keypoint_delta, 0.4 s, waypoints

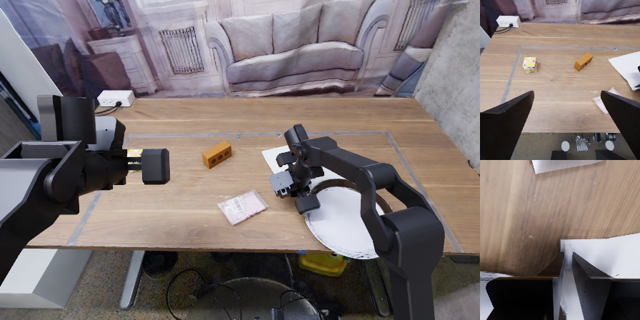R 148 625 458, -8 97 25, -28 -26 92, 7. L -224 363 338, 2 66 75, 100 -1 -1, 86. Camera 644, -1 73 69, 100 2 0

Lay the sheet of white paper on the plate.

R491455506499486550503483534 L500500500
